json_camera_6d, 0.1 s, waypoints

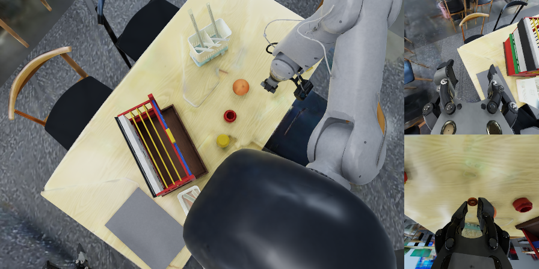R 250 -183 1158, -2 16 99, -58 80 -14, 22. L -360 321 838, -43 -66 62, 87 -49 8, 72. Camera 1179, 0 -16 -99
{"right": {"position": [0.250, -0.183, 1.158], "rotation": [0.814, 0.575, -0.078, -0.580, 0.803, -0.137], "gripper": 0.022}, "left": {"position": [-0.360, 0.321, 0.838], "rotation": [-0.251, -0.570, -0.782, 0.866, -0.494, 0.083], "gripper": 0.072}}

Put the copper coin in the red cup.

{"right": {"position": [0.236, -0.166, 1.156], "rotation": [0.820, 0.566, -0.090, -0.573, 0.809, -0.133], "gripper": 0.011}, "left": {"position": [-0.360, 0.320, 0.837], "rotation": [-0.251, -0.569, -0.783, 0.866, -0.494, 0.082], "gripper": 0.072}}
